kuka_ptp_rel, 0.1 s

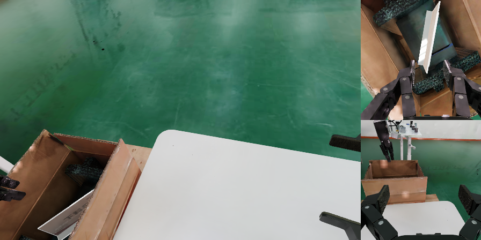R joints 60 -36 -14 74 -44 -87 0, 370 -45 465, 17 98 -14, 98 -16 8, 97. L joints -163 12 143 -43 64 89 -27, 279 566 251, 22 -16 -96, -42 -91 6, 42. Camera 215 58 724, 59 27 -76, 29 -95 -11

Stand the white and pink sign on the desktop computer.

L: PTP_REL {A1 2.28, A2 -0.29, A3 -4.67, A4 0.20, A5 2.03, A6 1.04, A7 -0.39}
L: GRIP(41.9)
